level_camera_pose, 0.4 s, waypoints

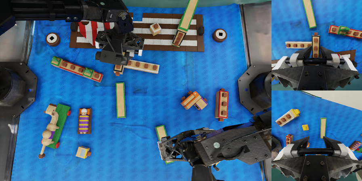R 139 578 -35, 1 100 1, -97 1 -23, 59. L -52 633 252, -5 97 -25, -98 0 19, 31. Camera 678, 0 98 20, 100 0 0
R535645241501600501403501477059 L487658313495597475402500519031

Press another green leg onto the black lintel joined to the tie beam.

R529650227500600500403500474059 L487658313495597475402500519000
